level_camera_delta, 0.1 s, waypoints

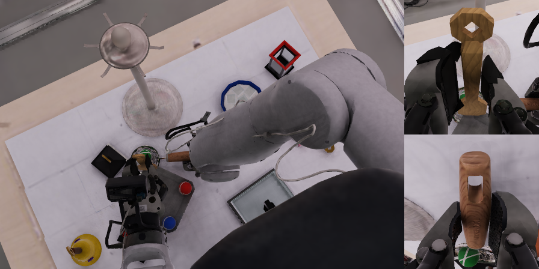R -18 1103 190, -19 97 15, 9 17 -98, 23. L -119 942 150, -11 25 96, 99 -1 11, 14. Camera 1134, 0 98 21, 100 0 0

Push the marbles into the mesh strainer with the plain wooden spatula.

R496500508500501500485 L500492498500500500486
